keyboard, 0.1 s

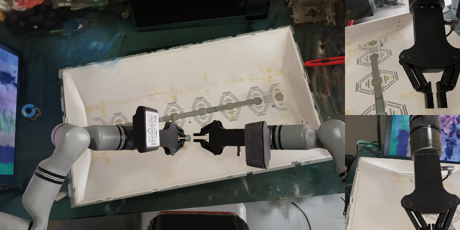R 29 779 125, -86 50 8, 0 -16 99, 9. L -3 797 127, 73 67 10, -1 17 -99, 3. Camera 867, -5 97 24, 100 5 0

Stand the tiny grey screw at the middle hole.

R> a2 f1 x1 L> x3
